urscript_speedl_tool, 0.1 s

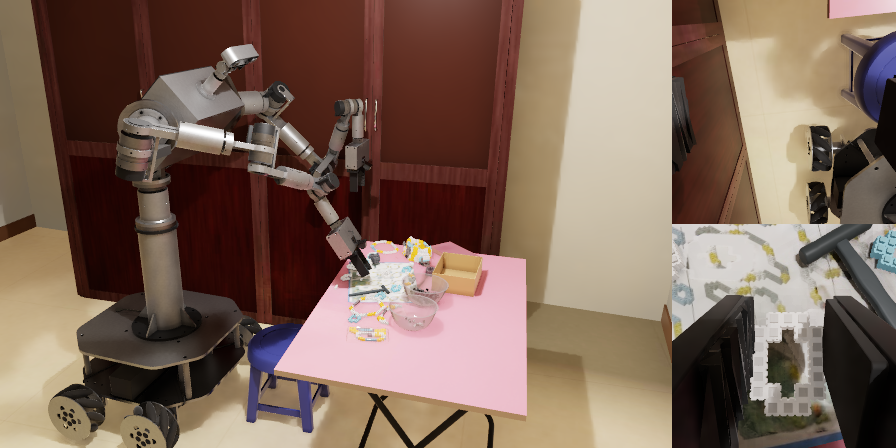R 91 804 1783, 54 83 -14, -24 -1 -97, 27. L 80 660 2230, 1 100 0, -36 0 -93, 72. Camera 859, 0 34 94, 100 0 0

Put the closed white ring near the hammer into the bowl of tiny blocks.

speedl(in_tool([0.202, 0.158, -0.089, 0.00, 0.14, -0.11]), a=5) # right
rq_move(180) # right
speedl(in_tool([0.000, 0.000, 0.000, 0.00, 0.00, 0.00]), a=5) # left
rq_move(3) # left
